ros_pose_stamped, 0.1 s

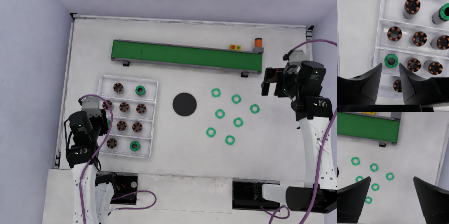R 418 -307 209, 63 4 -78, 9 -100 2, 93. L 258 357 116, 65 7 -75, 10 -99 -1, 38. Camera 159 77 1064, 15 1 -99, 5 -100 0
right_pose: {position: {x: 0.4180, y: -0.3075, z: 0.2089}, orientation: {x: -0.942, y: -0.044, z: -0.333, w: 0.007}}
right_gripper: {position: 0.0934}
left_pose: {position: {x: 0.2580, y: 0.3566, z: 0.1164}, orientation: {x: -0.935, y: -0.044, z: -0.350, w: 0.023}}
left_gripper: {position: 0.0376}

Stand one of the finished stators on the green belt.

right_pose: {position: {x: 0.4181, y: -0.3074, z: 0.2090}, orientation: {x: -0.942, y: -0.044, z: -0.333, w: 0.007}}
left_pose: {position: {x: 0.2656, y: 0.3562, z: 0.1132}, orientation: {x: -0.907, y: -0.006, z: -0.420, w: 0.030}}
left_gripper: {position: 0.0622}
